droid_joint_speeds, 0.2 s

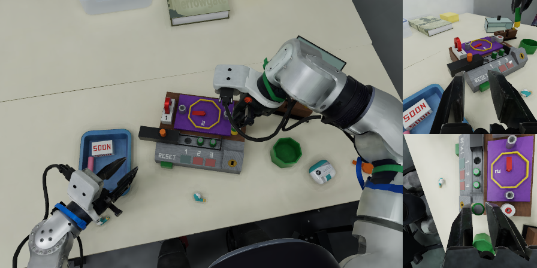R joints -93 -52 62 9 43 72 68, 307 -75 158, -5 44 -90, 91 -36 -23, 14. L joints 4 50 10 -22 -43 19 -43, 275 144 127, 61 -75 -25, -78 -63 0, 24. Camera 104 41 686, 34 -8 -94, -23 -97 0

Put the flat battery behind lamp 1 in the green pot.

[0.34, -0.81, 0.13, -0.50, -0.02, 0.12, 0.05, 1.00, 0.00, 0.00, 0.00, 0.00, 0.00, 0.00, 0.00, 0.70]
